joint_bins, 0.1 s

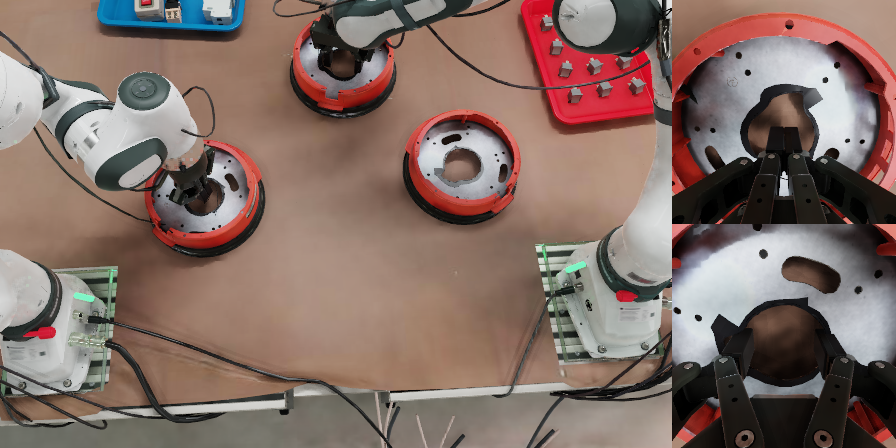R joints 24 45 21 -91 -20 132 75, 508 -54 26, 0 0 -100, -35 -94 0, 56. L joints -54 -3 1 -165 -2 163 -112, 214 247 44, 0 0 -100, 87 -49 0, 0. Camera -249 8 1085, 34 -2 -94, -7 -100 0

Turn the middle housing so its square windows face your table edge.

128 128 128 128 128 128 128 216 128 129 128 128 128 129 128 0
